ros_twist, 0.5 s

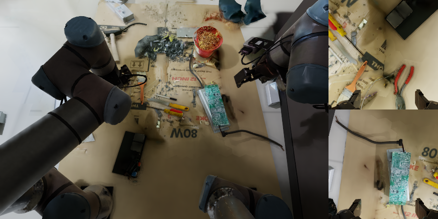R 420 -287 276, 15 2 -99, -17 98 -1, 87. L 436 211 202, 10 3 -99, -55 83 -3, 88. Camera 100 14 779, 39 1 -92, 1 -100 0

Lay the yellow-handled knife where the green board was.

right_twist: {linear: {x: 0.000, y: 0.000, z: 0.000}, angular: {x: 0.00, y: 0.00, z: 0.00}}
right_gripper: {position: 0.088}
left_twist: {linear: {x: -0.019, y: 0.127, z: 0.098}, angular: {x: 0.06, y: -0.08, z: -0.70}}
left_gripper: {position: 0.088}
